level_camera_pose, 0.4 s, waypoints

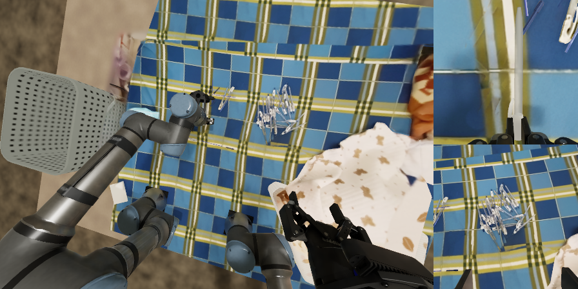R 177 343 -140, 13 86 49, 97 0 -26, 88. L -155 719 77, -1 100 -6, 99 0 -15, 11. Camera 781, -12 99 -5, 99 12 0
R544586215513586549597500474088 L461680269499600494599500485011

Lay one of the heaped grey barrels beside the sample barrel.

L447682244502600498573500569000
